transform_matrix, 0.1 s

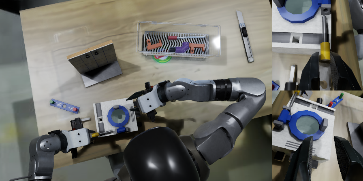R 193 -12 106, 22 83 -51, 96 -10 25, 27. L 163 139 73, -15 -68 -72, -97 25 -3, 12. Camera 100 19 931, 15 -8 -99, -46 -89 0
right matrix: -0.151 0.964 0.219 0.193 0.550 -0.102 0.829 -0.012 0.822 0.246 -0.514 0.106; gripper: 0.027
left matrix: -0.194 -0.969 -0.152 0.163 -0.690 0.245 -0.681 0.139 0.698 -0.027 -0.716 0.073; gripper: 0.012

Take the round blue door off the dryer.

right matrix: -0.008 0.973 0.229 0.194 0.521 -0.191 0.832 -0.008 0.854 0.126 -0.505 0.104; gripper: 0.026
left matrix: -0.194 -0.969 -0.152 0.163 -0.689 0.245 -0.682 0.139 0.698 -0.028 -0.716 0.073; gripper: 0.000
